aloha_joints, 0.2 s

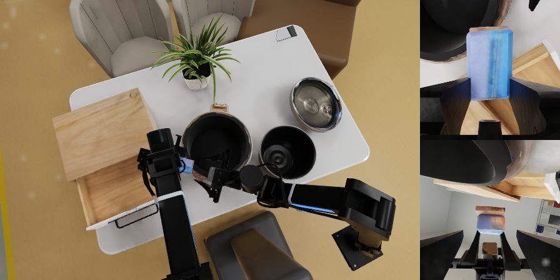R joints 42 119 60 45 -5 -17, 401 129 286, 63 73 -25, -77 60 -20, 71. L joints -7 121 108 -65 4 -59, 451 196 290, 19 -6 -98, -77 61 -19, 36. Camera 271 151 1064, 26 -11 -96, -39 -92 0
[-0.130, 2.104, 1.883, -1.140, 0.073, -1.034, 0.43, 0.731, 2.085, 1.052, 0.790, -0.090, -0.300, 0.85]

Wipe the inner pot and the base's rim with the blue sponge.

[-0.127, 2.094, 1.868, -1.120, 0.062, -1.042, 0.00, 0.729, 2.095, 1.059, 0.797, -0.095, -0.304, 0.85]
